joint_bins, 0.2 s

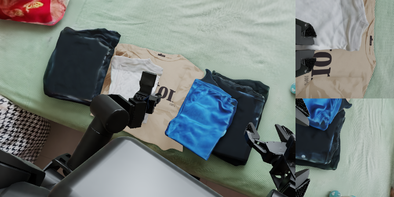R joints 30 -10 -23 -130 0 41 34, 369 -353 162, 78 17 -61, 25 -97 4, 82. L joints 10 1 -15 -118 35 66 38, 365 72 66, 51 -8 -86, -1 -100 9, 9. Camera 158 23 935, 21 7 -98, 32 -95 0

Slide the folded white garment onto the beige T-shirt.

128 128 128 128 128 128 128 255 124 131 114 147 135 106 136 0
